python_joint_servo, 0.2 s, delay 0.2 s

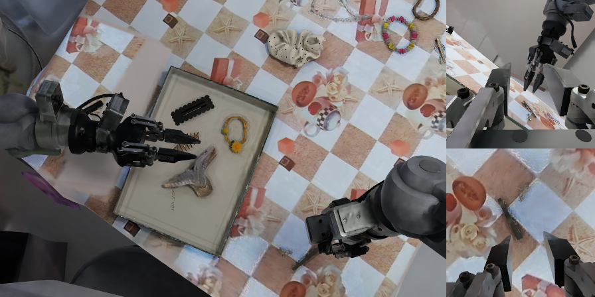R joints 11 20 -83 116 4 -12 -52, 226 -208 59, -21 24 -95, 87 50 -6, 33. L joints 18 -38 72 -81 -89 -29 59, 314 36 153, 8 -99 6, -84 -4 54, 32. Camera 145 -57 1107, 19 4 -98, 23 -97 0
right.servo_j([0.188, 0.352, -1.450, 2.028, 0.069, -0.215, -0.911])
right.gripper.move(0.033)
left.servo_j([0.315, -0.660, 1.253, -1.419, -1.548, -0.514, 1.037])
left.gripper.move(0.032)

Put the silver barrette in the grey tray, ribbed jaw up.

right.servo_j([0.173, 0.348, -1.490, 2.092, -0.062, -0.256, -0.873])
